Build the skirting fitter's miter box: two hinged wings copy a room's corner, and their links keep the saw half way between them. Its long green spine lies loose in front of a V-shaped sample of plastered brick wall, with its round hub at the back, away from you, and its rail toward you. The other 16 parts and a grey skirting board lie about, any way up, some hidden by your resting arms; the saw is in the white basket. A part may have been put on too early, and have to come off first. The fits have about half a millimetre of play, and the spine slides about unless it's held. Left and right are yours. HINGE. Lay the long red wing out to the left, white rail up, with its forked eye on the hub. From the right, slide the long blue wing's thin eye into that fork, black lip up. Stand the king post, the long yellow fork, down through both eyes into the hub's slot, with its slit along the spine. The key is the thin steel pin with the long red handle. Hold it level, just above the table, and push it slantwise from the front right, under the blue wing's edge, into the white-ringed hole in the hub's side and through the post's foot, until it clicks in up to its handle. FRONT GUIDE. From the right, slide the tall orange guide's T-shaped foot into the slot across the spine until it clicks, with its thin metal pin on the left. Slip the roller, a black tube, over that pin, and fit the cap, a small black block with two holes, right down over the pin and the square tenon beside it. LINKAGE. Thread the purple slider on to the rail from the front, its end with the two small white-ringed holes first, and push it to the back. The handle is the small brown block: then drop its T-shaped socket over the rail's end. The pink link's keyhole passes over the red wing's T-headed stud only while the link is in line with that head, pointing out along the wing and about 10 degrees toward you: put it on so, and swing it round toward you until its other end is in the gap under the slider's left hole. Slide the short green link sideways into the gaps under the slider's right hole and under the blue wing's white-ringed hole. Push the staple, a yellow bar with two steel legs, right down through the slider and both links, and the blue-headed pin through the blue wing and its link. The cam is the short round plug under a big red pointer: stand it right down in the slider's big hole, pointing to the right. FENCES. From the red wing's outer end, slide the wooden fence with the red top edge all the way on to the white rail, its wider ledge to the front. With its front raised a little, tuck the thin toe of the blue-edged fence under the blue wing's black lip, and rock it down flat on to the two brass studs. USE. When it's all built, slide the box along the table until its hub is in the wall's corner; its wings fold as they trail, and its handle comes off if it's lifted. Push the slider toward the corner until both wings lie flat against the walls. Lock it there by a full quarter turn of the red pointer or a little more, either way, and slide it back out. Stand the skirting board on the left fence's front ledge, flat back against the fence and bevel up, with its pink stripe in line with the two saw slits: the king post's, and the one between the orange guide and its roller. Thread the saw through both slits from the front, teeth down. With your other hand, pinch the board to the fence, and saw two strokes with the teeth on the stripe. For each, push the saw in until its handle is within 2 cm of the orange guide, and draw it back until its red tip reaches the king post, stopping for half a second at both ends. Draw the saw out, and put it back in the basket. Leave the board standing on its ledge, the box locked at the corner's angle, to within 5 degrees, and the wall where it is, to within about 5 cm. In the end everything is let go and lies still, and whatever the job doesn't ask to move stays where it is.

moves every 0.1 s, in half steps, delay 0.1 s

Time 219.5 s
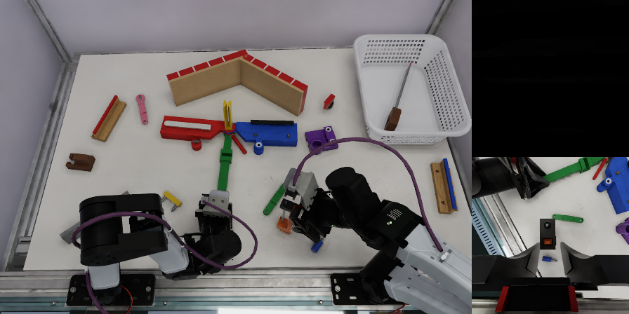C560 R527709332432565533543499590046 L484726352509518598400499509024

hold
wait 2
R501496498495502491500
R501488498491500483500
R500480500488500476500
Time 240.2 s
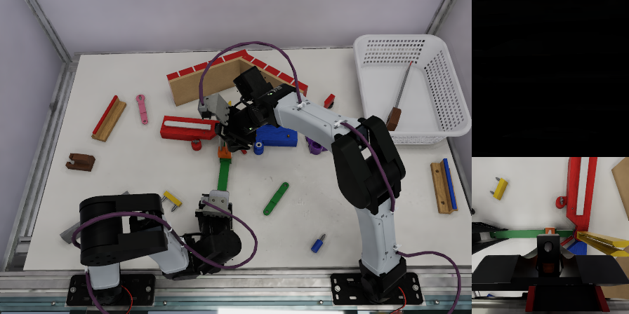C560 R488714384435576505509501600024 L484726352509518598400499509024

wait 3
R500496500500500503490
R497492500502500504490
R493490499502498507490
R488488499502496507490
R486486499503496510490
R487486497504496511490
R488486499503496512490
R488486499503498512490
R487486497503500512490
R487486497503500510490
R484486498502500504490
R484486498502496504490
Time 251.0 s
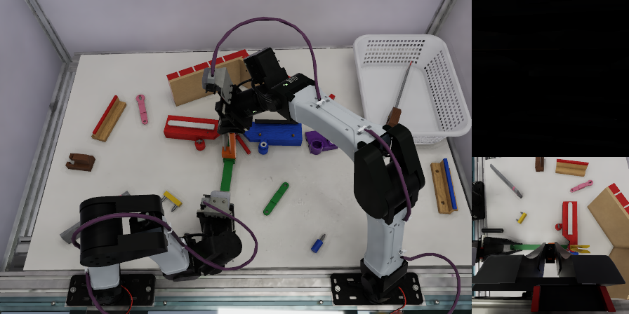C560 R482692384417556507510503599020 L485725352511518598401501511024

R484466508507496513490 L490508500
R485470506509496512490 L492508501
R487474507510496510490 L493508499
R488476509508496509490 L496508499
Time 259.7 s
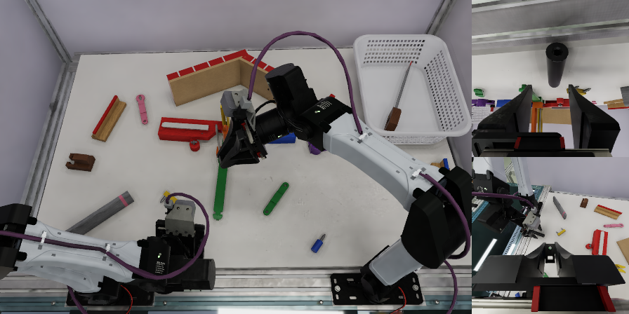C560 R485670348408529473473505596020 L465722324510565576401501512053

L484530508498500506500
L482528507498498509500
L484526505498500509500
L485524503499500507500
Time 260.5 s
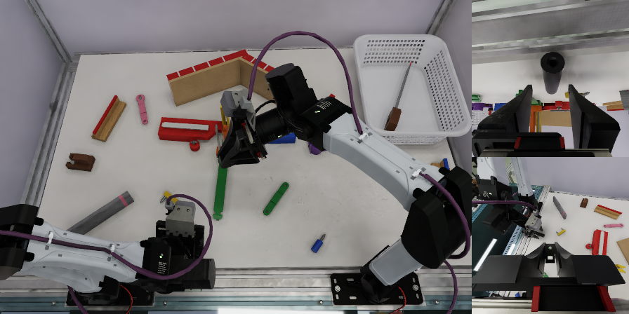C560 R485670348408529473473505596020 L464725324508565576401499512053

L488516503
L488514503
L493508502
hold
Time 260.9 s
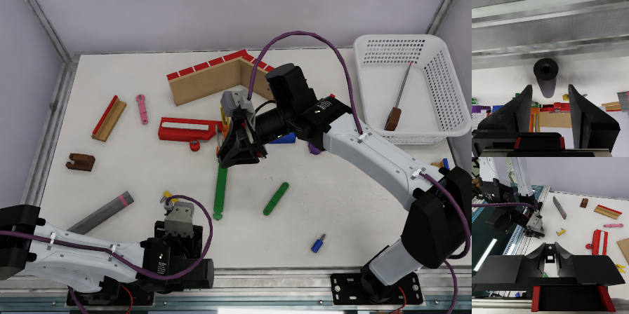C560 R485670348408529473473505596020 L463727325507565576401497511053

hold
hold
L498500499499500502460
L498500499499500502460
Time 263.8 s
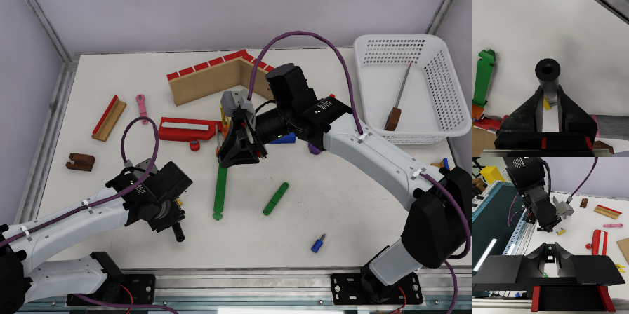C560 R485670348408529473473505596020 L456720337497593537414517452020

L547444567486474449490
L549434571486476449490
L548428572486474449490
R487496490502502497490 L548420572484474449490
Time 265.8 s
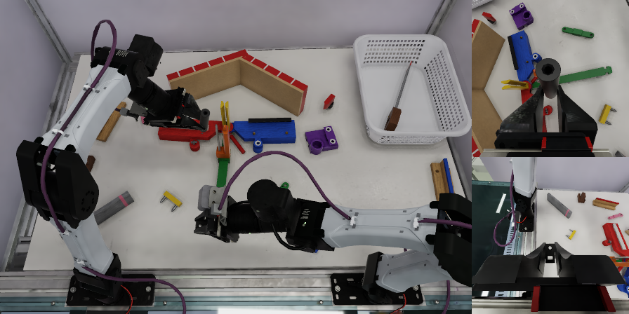C560 R471691321404525509507491599020 L476682380551586503477517404020

R510462589505564536490 L536486525455476473490
R515470602507564531490 L525516510466482479490
R518482607507562523490 L519532507478488483490
R515494585505548516490 L516522505488492486490
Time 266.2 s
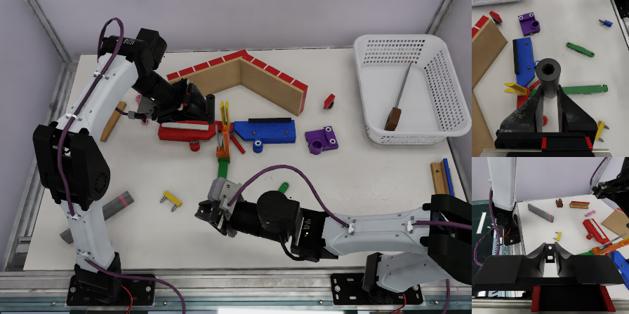C560 R473688331407512535534489593020 L479683384558581493488501401020

R521500587504546511490 L516514505494494488490
R526498594505546509490 L515500509500494487490
R524500587505542506490 L515498509500496490490
R527504592506544505490 L514498505500496490490
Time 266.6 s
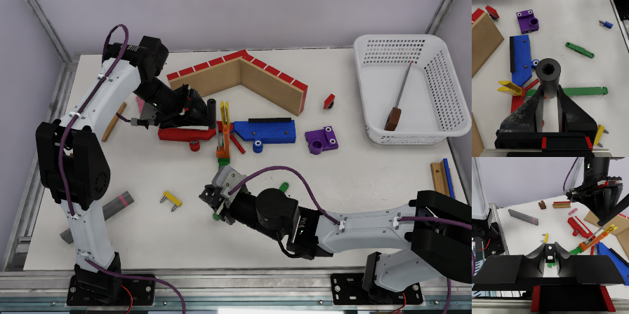C560 R475688341414508551550488586020 L479687384559580492489497401020

R531498594509546505490 L512492507500496490490
R528492585509540505490 L514494505500496490490
R533490591510544503490 L514490505500496490490
R535486593512544504490 L512488504500496490490
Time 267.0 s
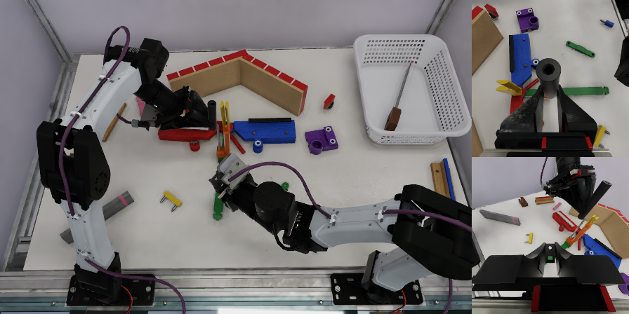C560 R481692353427510568567485573020 L479688384559580492489497401020

R529482583512540507490 L512486504500496490490
R532486580511540506490 L512486504500496490490
R532486570511538506490 L512484504500496490490
R531484567511536506490 L512484504500498490490
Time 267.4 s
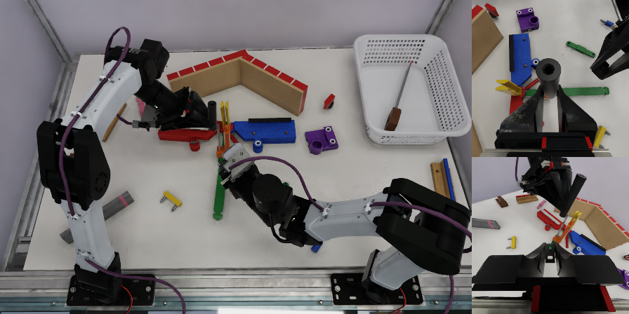C560 R486694364440509580578482560020 L480689384559580492490497401020

R528484562511532506490 L510484503501498493490
R522490550509526505490 L508486503502500494490
R514492541508522506490 L506488502
R510496533508518506490 L504490501
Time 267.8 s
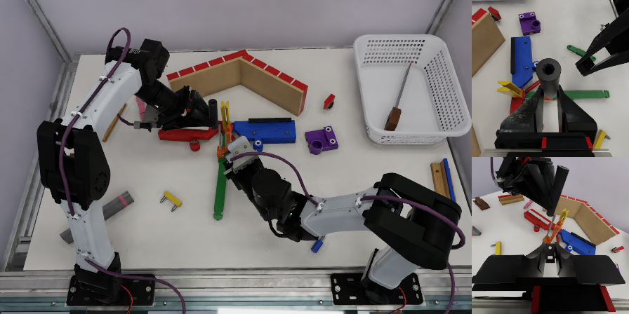C560 R491695370450508587584479550020 L480688385561578492491496400020

R507496531507516508490 L503492500
R508496529507514508490 L503492500
R508496529507514508490 L503492500
R508498526508514506490 L502492501
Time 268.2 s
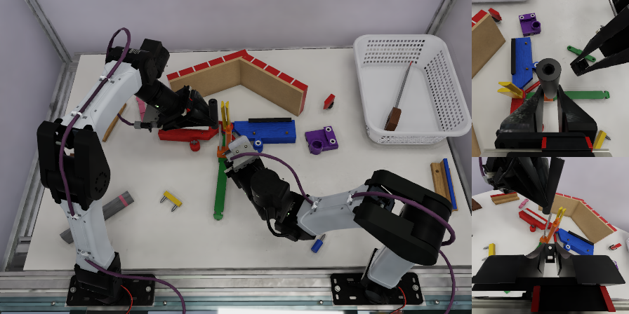C560 R492697372454507589586479546020 L481688385562578492491496400020

R507500523506512505490 L502492501
R505496519506510505490 L502494501
R504492518505508506490 L502494501
R503492515504508505490 L502494501
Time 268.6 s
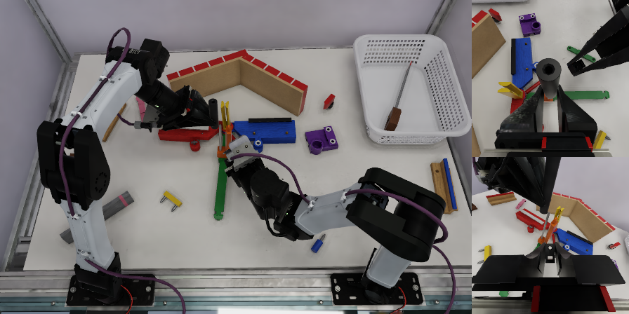C560 R493698373456506590587479544020 L481688385562578492491496400020

R503496515504508505490 L502494501
R503496515502506504490
R502496514503506502490
R500492510 L498506496
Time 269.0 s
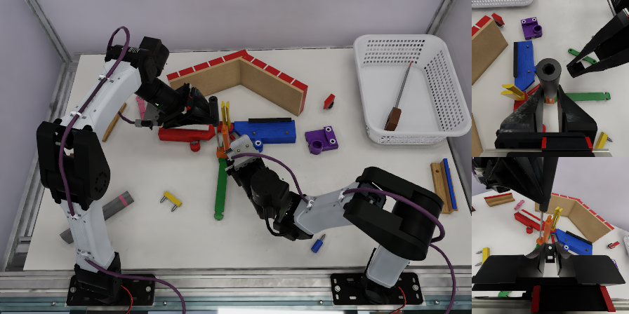C560 R493698374458505591588479542020 L481686385563577493491498400020

R496490505 L495508496
R496492502 L495508496
R496496499 L497508498
R497500498 L497508498
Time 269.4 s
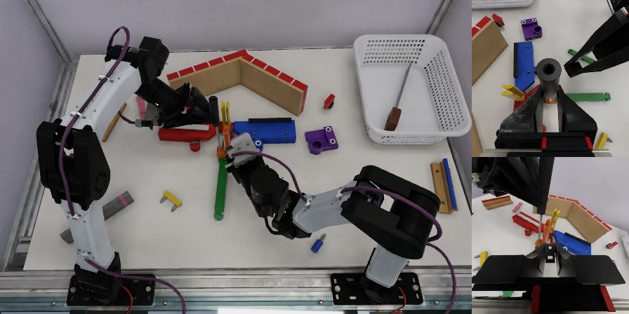C560 R493697376460503592589480540020 L481686385564577493491498400020

L497508498
R500504497 L497508498
L497508498
L497506498
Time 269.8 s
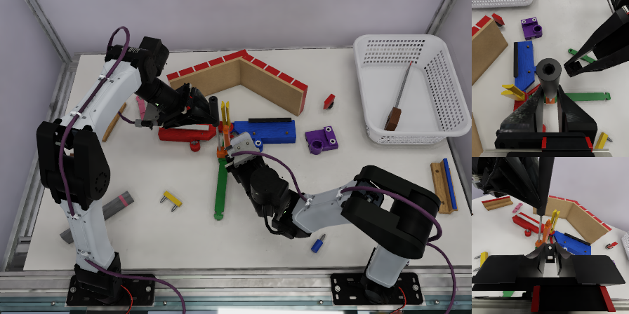C560 R493696376460503592590480540020 L481686385563577493491498400020

L498506496
L498504496
L498504496
L498504496
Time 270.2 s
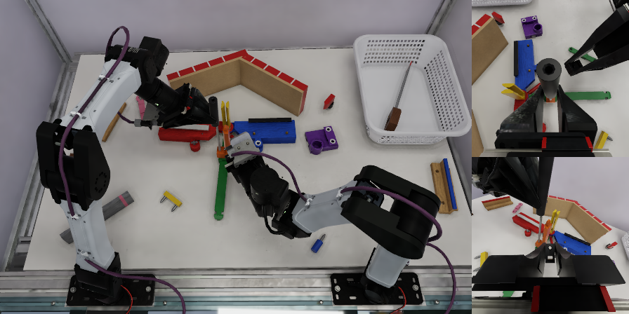C560 R493696376460503592589480540020 L481686385563578493491498400020

L500504497
L500504497
hold
hold
hold
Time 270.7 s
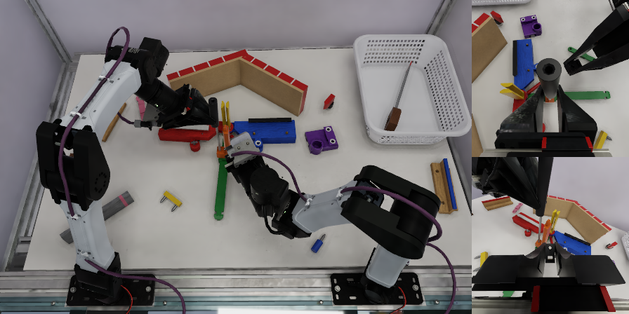C560 R493696376460503592589480540020 L481687385562578493491498400020

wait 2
L503494500501498498490
L504490498502498497490
L506486499504498495490
L508480503505496494490
L508484506505496494490
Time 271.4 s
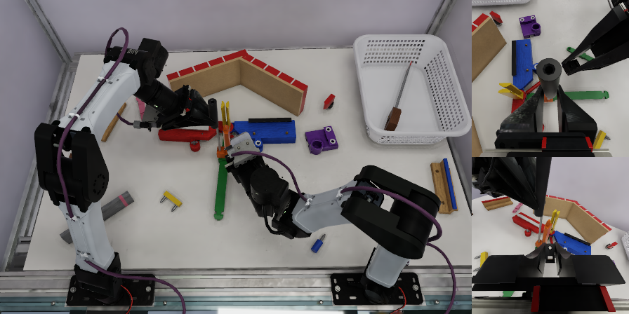C560 R493696376460503592589480540020 L481686384562578493491498400020

L507488508504496495490
L505494509502496494490
L505498509501496496490
L505500509501496496490
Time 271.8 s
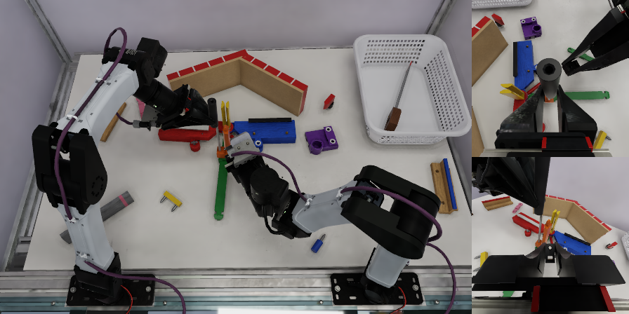C560 R493696376460503592589480540020 L481685384563578494491500400020

L507498508501496496490
L505498509501496496490
L505498509501496496490
L505494509501496496490
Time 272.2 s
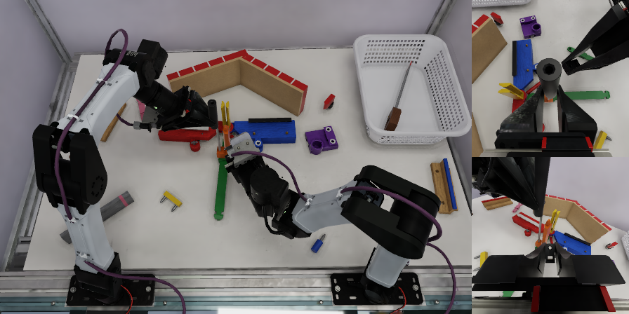C560 R493697376460503592589479540020 L481687384563578494491500400020

L507494508501496496490
L507494508
L505494509501496496490
L505496506
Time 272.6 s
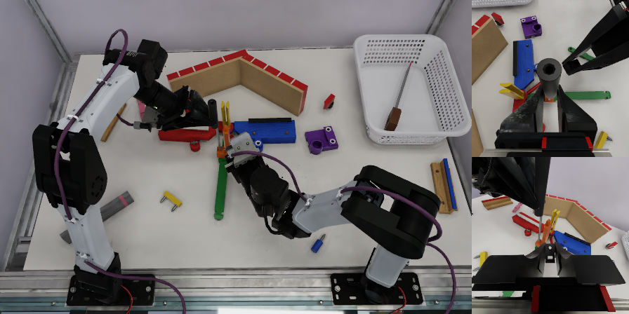C560 R493697376460503592589479540020 L481687384563577495492500400020

L504496505
L503496502
L503494500
L503496500
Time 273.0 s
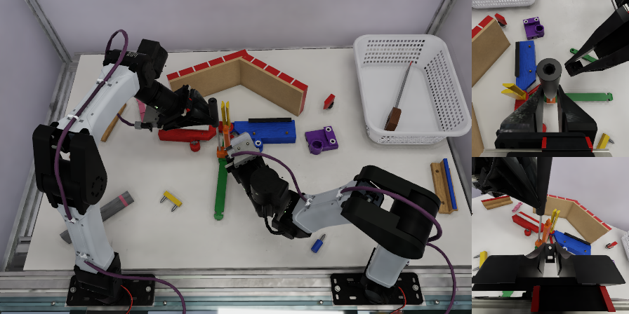C560 R494697376460503592589479540020 L481686385564577496493500400020

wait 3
L501494498
L503490500500502500490
L504486501498502499490
L506482499
L506482499
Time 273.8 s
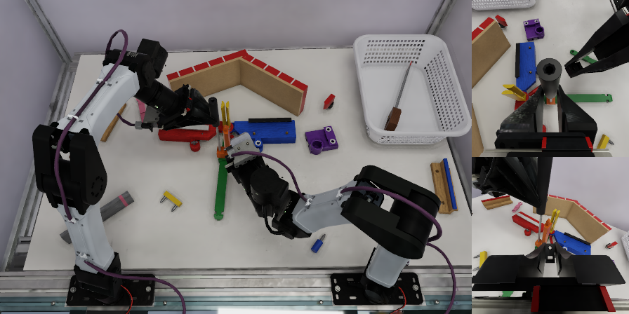C560 R494697376460503592589479540020 L481686385565576496493500400020

L504490498
L503498500
L502500501
L502502501
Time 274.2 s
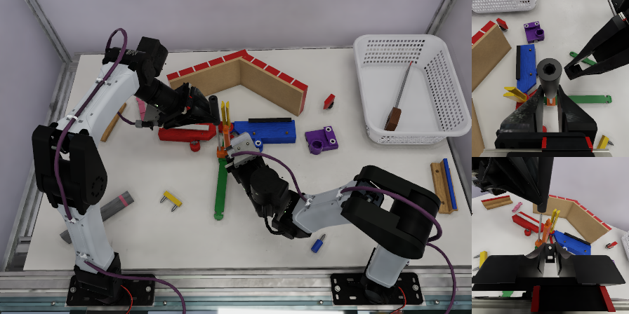C560 R494697376460503592589479540020 L482684385565576496493501400020

L502504501
L502506501
L502508501
L502508501
L502508501
L502508501
L502508501
L502508501
L502508501
L502508501
L502508501
L502506501
L499506502
L499506502
L499504502
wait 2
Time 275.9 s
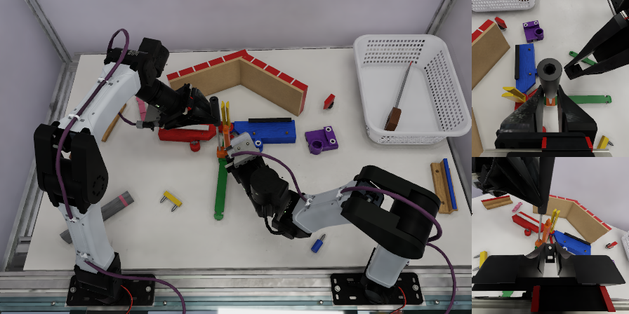C560 R494697376460503592589479540020 L482685385565576495492499400020

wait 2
L498496499498500499490
L497494500496500499490
L497494500
L500496500
L500500497
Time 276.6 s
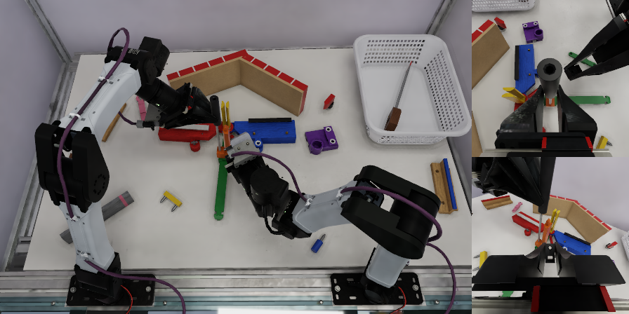C560 R494697376460503592589479540020 L482685385565576494492498400020

L498504499
L498506499
L498508499
L498510499
L498510499
L498510499
L498510499
L498510499
L498510499
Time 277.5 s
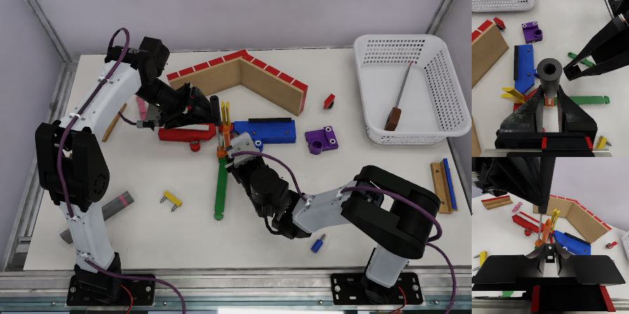C560 R494697376460503592589479540020 L482685385565576493492498400020

L497508500
L499504502
hold
hold
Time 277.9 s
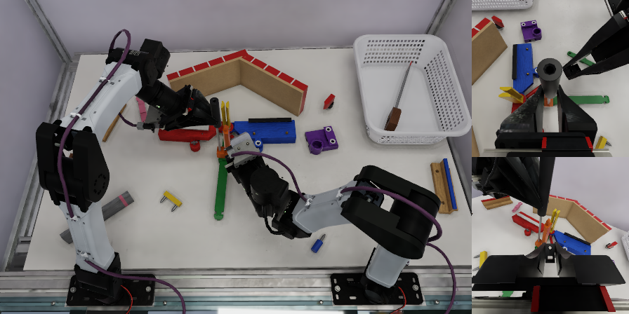C560 R494697376460503592589479540020 L482686384565576493492497400020

hold
hold
L496502502
L495504504502500501490
L495506504
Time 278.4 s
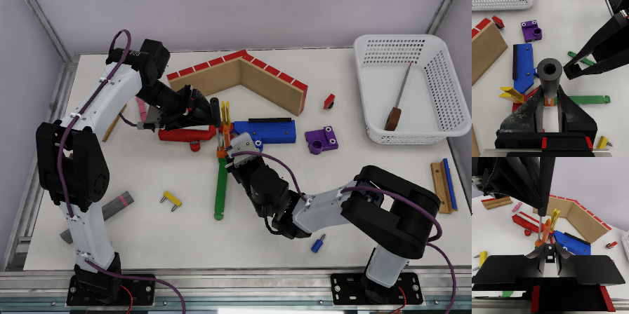C560 R494697376460503592589479540020 L482686385565576493492498400020

L495508504
L495510504
L495510504
L495510504
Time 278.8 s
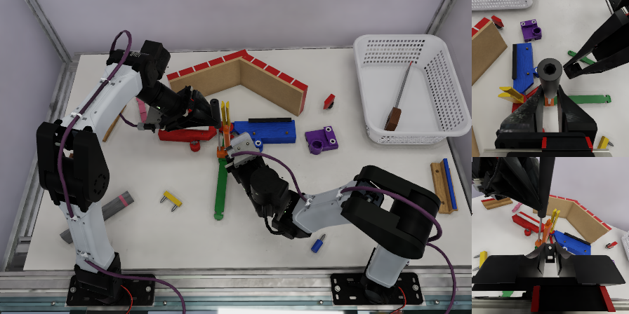C560 R494697376460503592589479540020 L482687384565576493491498400020

L495508504
L495510504
L495510504
L495508504
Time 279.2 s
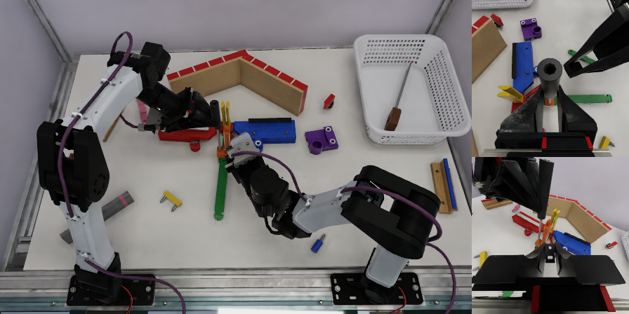C560 R494697376460503592589479540020 L482689385565576493491498400020

L495504504
L496502505
L496502502
L496502502
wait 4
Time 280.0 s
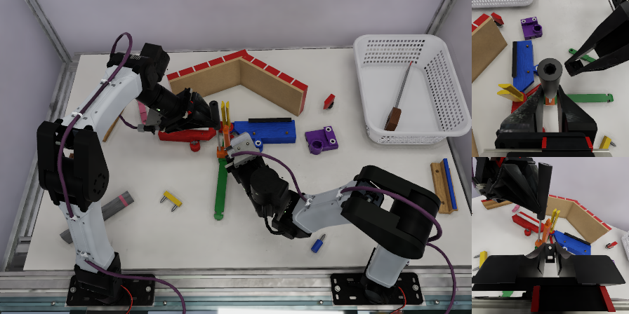C560 R494697376460503592589479540020 L482690385565576493492498400020

L500506500500498503490
L500514500502496504490
L500518500
L502516501
L503510502
L502512501
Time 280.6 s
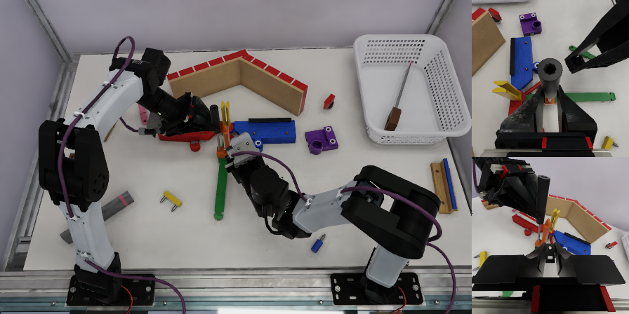C560 R494697376460503592589479540020 L481693385565576493492498400020

L503514500
L503516500
L503522500
L503528500
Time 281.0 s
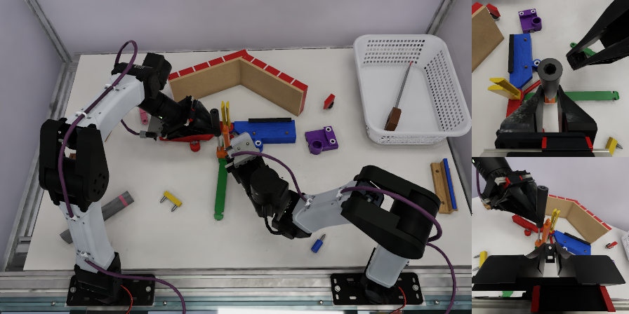C560 R494697376460503592589479540020 L481697385565576494492499400020

L503548500
L502560501
L503552502
L503550502
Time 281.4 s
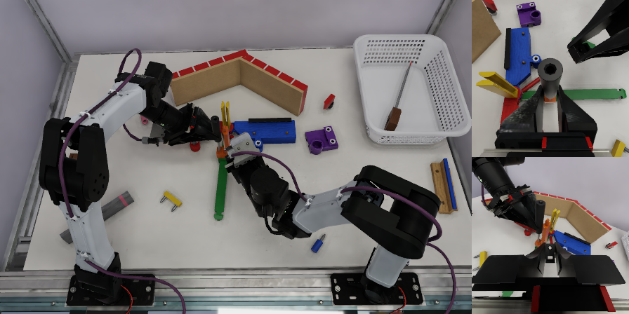C560 R494697376460503592589479540020 L481703384565576495492500400020

L503550502
L503552502496498505490
L503540502496498505490
L503534502
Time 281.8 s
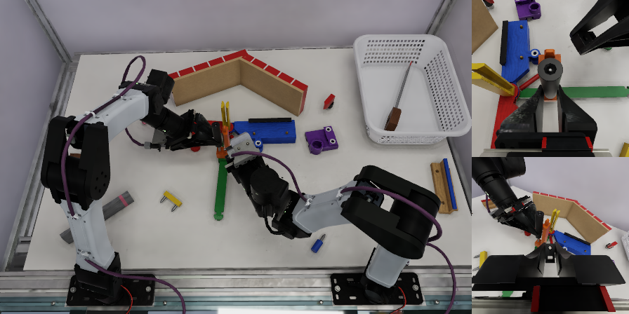C560 R494697376460503592589479540020 L481709384565576495492500400020

L502530501
L502530501
L503532500
L503532500
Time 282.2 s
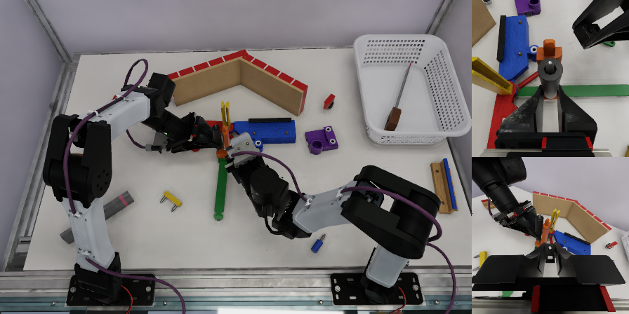C560 R494697376460503592589479540020 L481712384565576495492500400020

L502532501
L502528501
L502524501
L503516500
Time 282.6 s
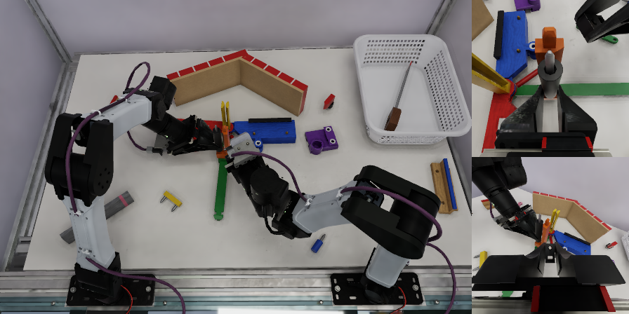C560 R494697376460503592589479540020 L481715384565576495492500400020

L503512500
L501512498
L501512498
L501512498
L501510498
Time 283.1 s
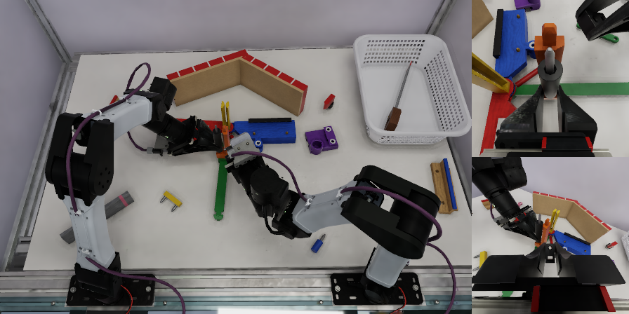C560 R494697376460503592589479540020 L481716384565576495492500400020

L501508498
L500504500
hold
hold
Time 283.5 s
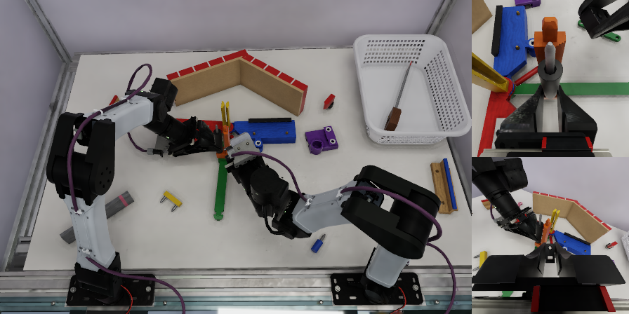C560 R494697376460503592589479540020 L481717385564577495493499400020

hold
L500500500498500499531
L500500500498500499531
L500500500498500499528
L501496498
L501492498
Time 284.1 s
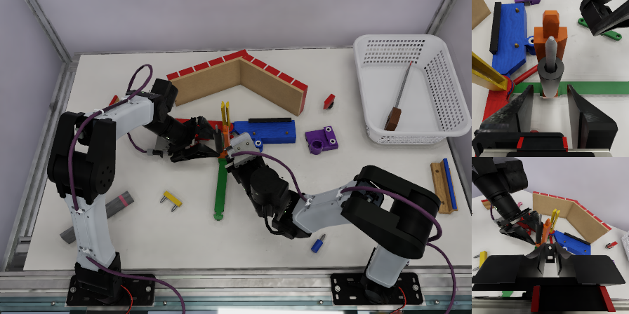C560 R494697376460503592589479540020 L481718384563577494493498400050

L501492498
L503492500
R496470502 L497484500
R494440505 L492476501
R492436504 L492476501
R481406511502494501490 L485464506
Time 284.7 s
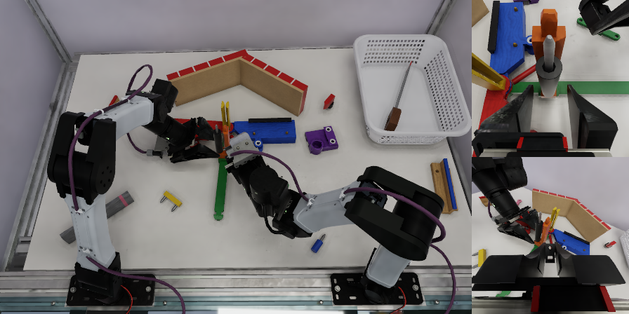C560 R494696376460505592589478540020 L481718384563577493493497400050

R473402515501490496490 L479452511505500496500
R473420515497488490490 L479446514508500496500
R463436522493480482490 L461436518510502497500
R455458526491472473490 L444428520511504496500
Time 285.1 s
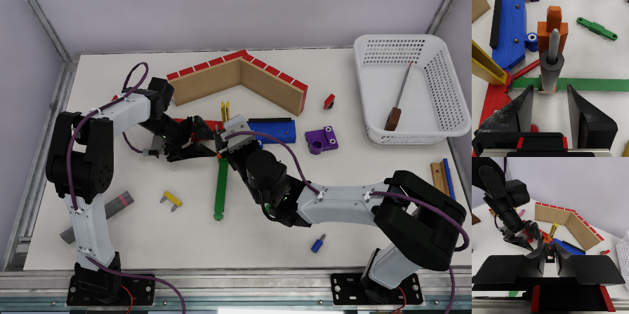C560 R490683377457504590588478543020 L479717384563578492495494400050

R451476528489466469490 L437410507511504496500
R452486523488464470490 L437400487511504496500
R457504517486466472490 L451400465508506496500
R460516512484466472490 L470394447509508495500
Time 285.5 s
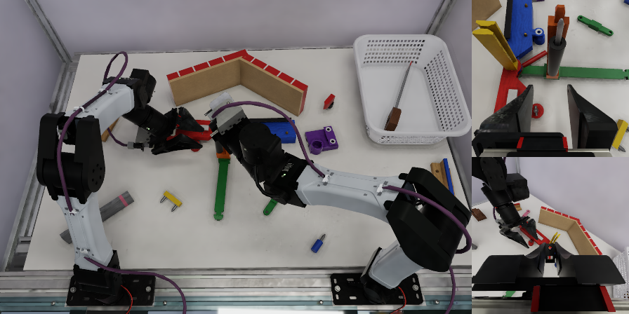C560 R485676382447512584579471554020 L469709386562578494496495400050

R461516511482468474490 L482396438509506495500
R463510512486468476490 L487400432508506496500
R471502508489474484490 L490426444505504496500
R472504506488474486490 L492442435
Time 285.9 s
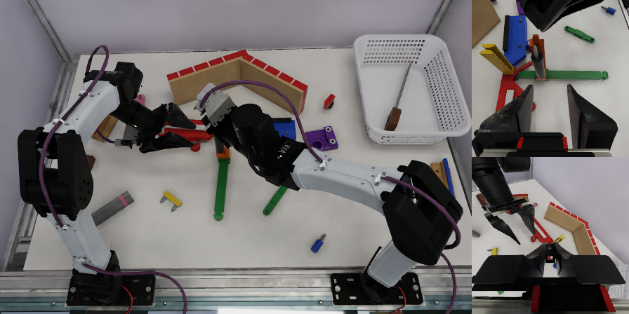C560 R481678384440524576569467565020 L467697380563578496495499400050

R475506506487472485490 L493452427
R471500511485470486490 L492450418
R473500512483464487490 L493438414
R477502507481462485490 L495438415
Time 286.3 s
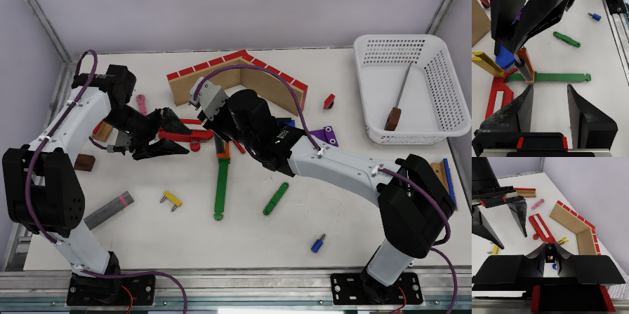C560 R478680386433534566557467575020 L466689370563578495494499400050

R479504501483466487490 L497458432
R482504494479464488490 L500476454
R485506491475458490490 L502492474
R489500489471454492490 L502498484
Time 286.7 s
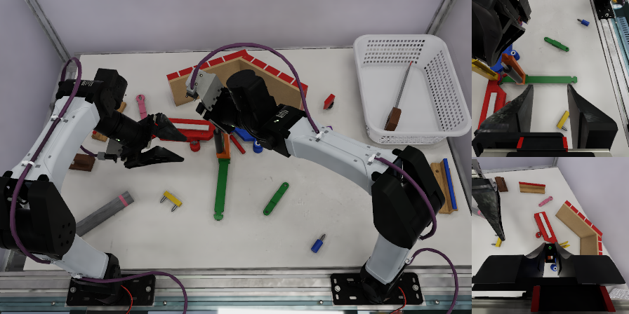C560 R476680388427543554545470584020 L465682362563578496494500400050

R494498488468452496490 L503496487
R501496476466452499490 L503494490
R503492467463450502490 L503494490
R507500462464454505490 L503494490
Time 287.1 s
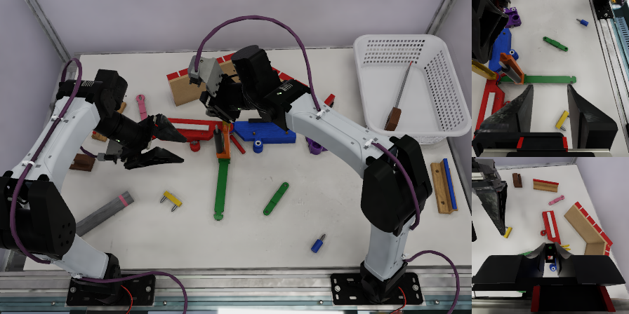C560 R477680389420551532527483595020 L465683361563578496494499400050

R507508462465458506490 L502494491
R503522464474468505490 L502494494
R496526469482478504490 L500496497
R493522477489484504490 L501498498
